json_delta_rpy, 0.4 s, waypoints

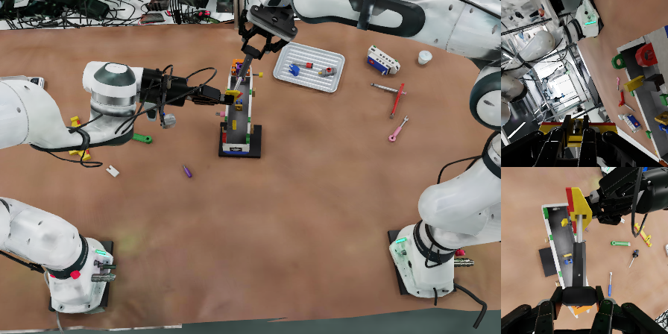R 455 -19 425, -10 40 -91, 30 88 36, 48. L 328 50 380, -5 -96 -26, 40 22 -89, 20. Camera -271 20 1221, 43 -2 -90, -4 -100 0

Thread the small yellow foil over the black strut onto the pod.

{"right": {"position": {"x": -0.1, "y": -0.1, "z": 0.0}, "grip": 0.10}, "left": {"position": {"x": 25.0, "y": -12.8, "z": 7.0}, "rotation": {"roll": 0.4, "pitch": 0.9, "yaw": 0.2}, "grip": 0.00}}
